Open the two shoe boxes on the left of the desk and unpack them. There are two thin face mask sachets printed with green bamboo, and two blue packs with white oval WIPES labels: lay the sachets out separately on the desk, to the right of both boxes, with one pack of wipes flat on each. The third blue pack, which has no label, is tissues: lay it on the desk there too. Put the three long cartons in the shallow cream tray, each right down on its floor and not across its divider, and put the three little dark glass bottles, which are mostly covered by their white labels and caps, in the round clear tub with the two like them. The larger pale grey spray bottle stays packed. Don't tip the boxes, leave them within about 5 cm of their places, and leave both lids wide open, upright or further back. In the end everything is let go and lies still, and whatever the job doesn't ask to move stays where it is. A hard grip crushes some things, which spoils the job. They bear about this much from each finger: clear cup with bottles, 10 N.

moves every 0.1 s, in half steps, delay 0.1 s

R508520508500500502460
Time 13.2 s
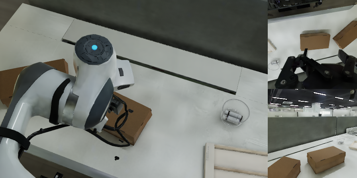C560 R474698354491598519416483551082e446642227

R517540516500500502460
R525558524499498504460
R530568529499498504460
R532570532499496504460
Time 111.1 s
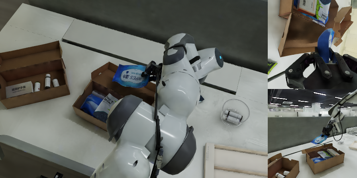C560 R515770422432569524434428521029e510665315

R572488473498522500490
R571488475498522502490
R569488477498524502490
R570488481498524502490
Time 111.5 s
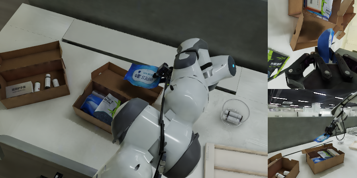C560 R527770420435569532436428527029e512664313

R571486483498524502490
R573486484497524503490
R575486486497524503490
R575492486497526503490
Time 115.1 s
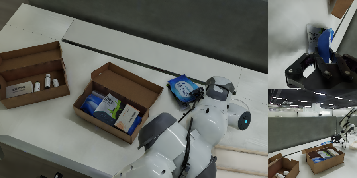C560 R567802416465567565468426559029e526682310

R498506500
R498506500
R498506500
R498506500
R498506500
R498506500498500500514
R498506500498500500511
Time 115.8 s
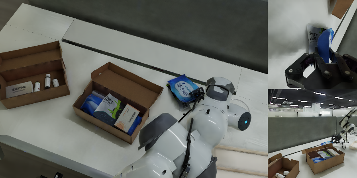C560 R567802416465567565468426559029e526683310

R498504500498500500511
R496500499
R498490502
R502486502
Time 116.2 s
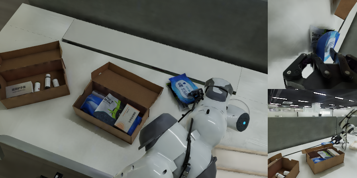C560 R566805416466568565468427560040e526684311

R502486500
R500488500
R498490498
R497492495
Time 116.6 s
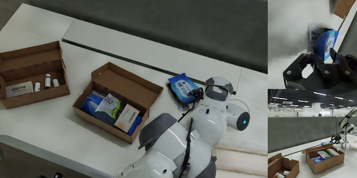C560 R567804417466568565467427560040e526683311

R497492495
R497494495
R495496495
R495498493
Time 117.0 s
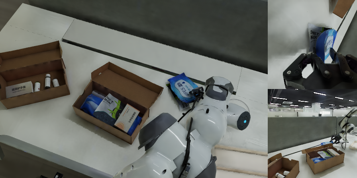C560 R567803417466568565467426559040e526683311

R495500493
R495500493
R497500495
R497500495
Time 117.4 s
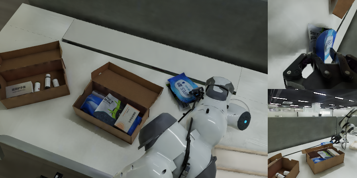C560 R567803417466568565467426559040e526683311

R497500495
R497502497
hold
hold
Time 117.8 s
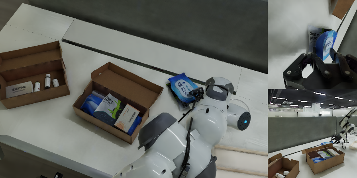C560 R566803416465568565468427560040e526682310

hold
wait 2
R506488491
R513476480
R516462473498498500500
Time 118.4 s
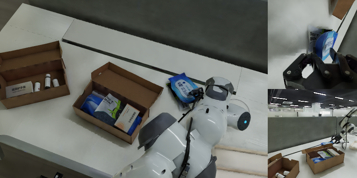C560 R567802416466568565468427560040e526681310

R517450469
R510438472497494495500
R503430476495492493500
R481434477492488490500
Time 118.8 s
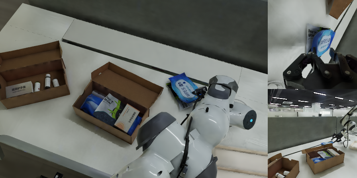C560 R569794413466570563465428560040e524676308

R463440475490486490500
R445454471489486487500
R433466469487484485500
R430476466487486485500
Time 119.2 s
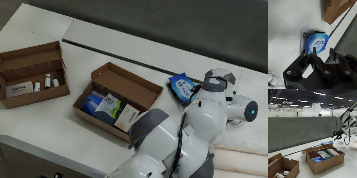C560 R563786410464574557457433560040e519667307

R432480466487488483500
R434484465487488483500
R434484465489488483500
R436484467490488481500
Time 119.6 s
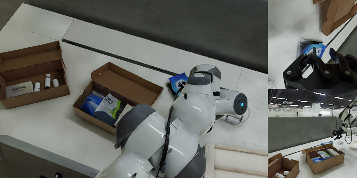C560 R553783407464578551450438560040e513659306

R438484468490488481500
R435486469490488481500
R435486471492488482500
R434488473492488482500
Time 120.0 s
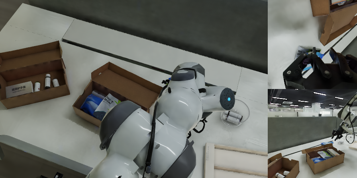C560 R541781402466583544441445559040e504652305

R436488473492488482500
R436488475492488482500
R435488477492488482500
R433490479492488482500
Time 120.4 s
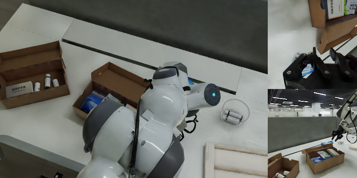C560 R532780398469587538435451558040e498647304

R433490481492488482500
R432492483492488482500
R432492485492488482500
R433494487494488482500
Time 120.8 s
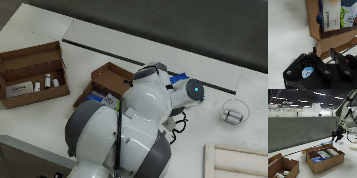C560 R519779394473591530428460556040e490642302

R433494487494488482500
R433494487494488482500
R433494487496488483500
R437492490496488483500
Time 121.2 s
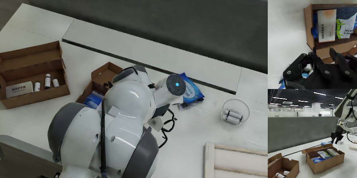C560 R508779391477594524422467553040e483639301

R444492492497488485500
R456492496499490487500
R473492502500494490500
R481494504500494492500
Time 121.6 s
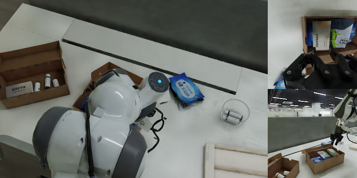C560 R500779388480596520418473550040e479637299

R484494507502496492500
R484496509502496492500
R481496510502496492500
R481494512502494492500
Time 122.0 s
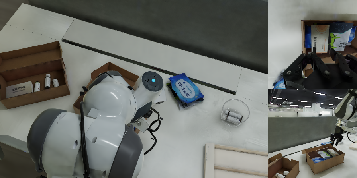C560 R498779387481597518417475549040e477636298

R481494512502494492500
R483494513504494493500
R489494514504496493500
R495494513505498495500
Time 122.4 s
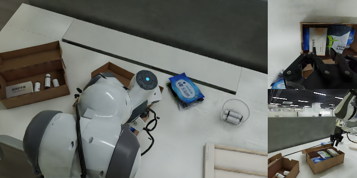C560 R494779386483597516415477548040e475636298

R498494516505498495500
R502496517505498497500
R502496519505498497500
R502496519505498497500
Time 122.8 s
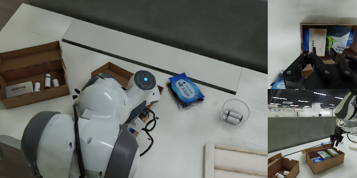C560 R494779386484597516415478548040e475636297

R500496516
R499498514
R500500510
R501500506
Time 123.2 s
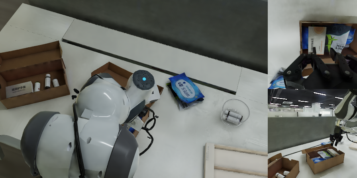C560 R494778387485597518414478547040e475636297

R503500505
R503502505
R503502505
R502502502
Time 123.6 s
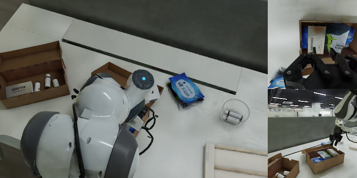C560 R494778388485597518414478546040e475636297

hold
R502504500
R500504500
R500504500
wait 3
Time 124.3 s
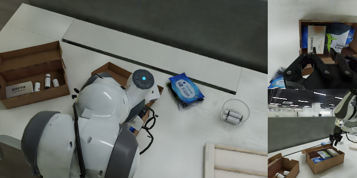C560 R494778388485597518414478546040e475636298

hold
hold
hold
R497520497498500498534
R495538495499500496534
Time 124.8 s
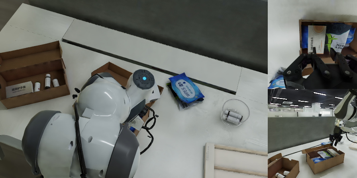C560 R494779388485597518414478546043e476637299

R493556494497502495531
R491566496497504493522
R490554498497506493513
R490546500499506496505
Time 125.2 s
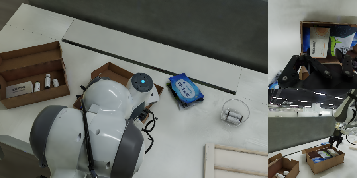C560 R494786387486598516413480546074e478639303

R494538501501504496500
R498524502
R499524504
R497522503
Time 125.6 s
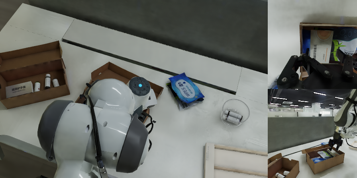C560 R493791386487598515414481547074e480641306

R497522505
R497518505
R496518507
R496518507
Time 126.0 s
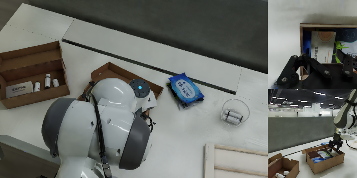C560 R493794386487598515414481547074e481643308

R496518507
R497520505
R497514505
R497510505
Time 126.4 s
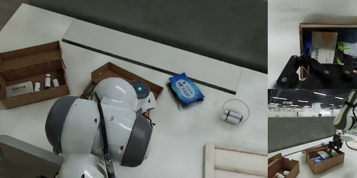C560 R493796386487598515414481548074e482644310

R497504505
R497502505
R497500505
R497502505
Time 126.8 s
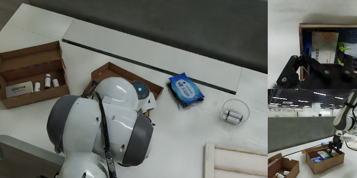C560 R493797387487598516414481548074e483644311

R497502503
hold
R503502497
R503500495
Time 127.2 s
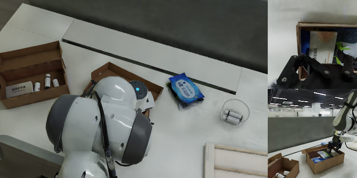C560 R492797387488598516413481547074e482645311

R503500497
hold
hold
R497498497
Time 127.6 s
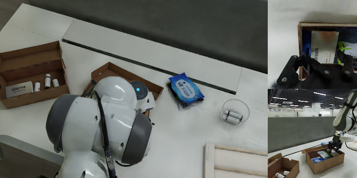C560 R493797387488598516414482547074e482645311

hold
hold
hold
hold
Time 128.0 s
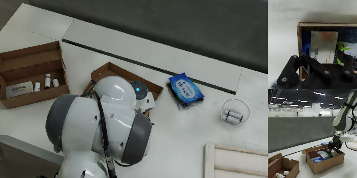C560 R492797387488598516414482548074e482645311

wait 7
R500496500500500500460
R500496500500500500460
R500498500500500500460
R500498498500500500460
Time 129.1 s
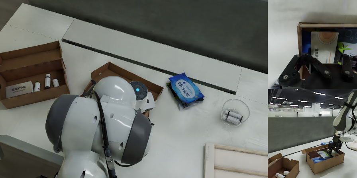C560 R493797387488598516414482548063e482644311

R500498498500500500460
R500498500500500500460
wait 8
R501484504
R504466509
R506450510493500496490
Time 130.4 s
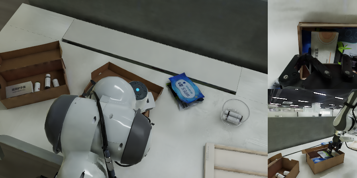C560 R493796387489598517414482547063e481644310

R506438508485502493490
R513432505477502485490
R520432500470502479490
R534448493473514482490
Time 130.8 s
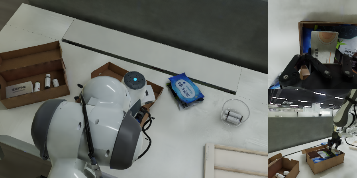C560 R494787388494599509413490549063e476640306

R548464488481526485490
R564484481488536489490
R573496475492540492490
R580500473494542492490
